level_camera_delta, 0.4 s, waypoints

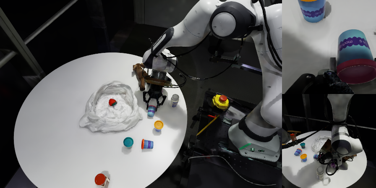R 64 838 517, -18 64 -74, -97 1 25, 50. Camera 860, 0 80 60, 100 0 0

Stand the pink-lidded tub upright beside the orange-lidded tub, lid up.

R505471497511504498460
